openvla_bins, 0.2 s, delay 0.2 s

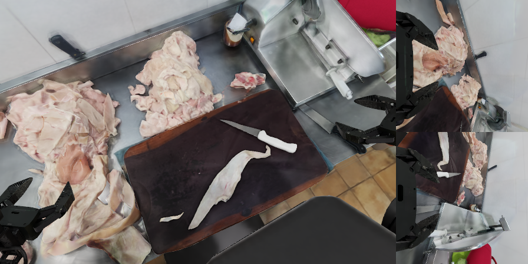R 412 -62 687, -57 -34 75, 70 -67 23, 95. L -387 118 634, 5 -60 80, 99 10 1, 95. Camera 807, 0 -35 -94

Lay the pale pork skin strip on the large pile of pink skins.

128 128 128 128 128 128 255 178 99 140 135 133 144 255
